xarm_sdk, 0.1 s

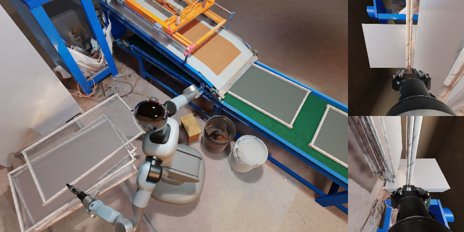R 378 -383 531, 99 16 -3, 3 -1 100, 19. L 646 328 530, 94 -35 -3, -3 1 -100, 27. Camera -175 440 1947, 10 -51 -85, -98 -18 0
right.set_servo_cartesian([377.8, -383.3, 531.4, 91.5, -0.6, 99.0])
right.set_gripper_position(159)
left.set_servo_cartesian([646.4, 328.4, 529.8, -91.7, 0.0, -110.5])
left.set_gripper_position(219)

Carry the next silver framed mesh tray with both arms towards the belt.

right.set_servo_cartesian([328.3, -423.0, 554.0, 90.0, -0.2, 94.0])
right.set_gripper_position(0)
left.set_servo_cartesian([644.1, 267.2, 556.3, -90.1, -0.1, -114.1])
left.set_gripper_position(0)
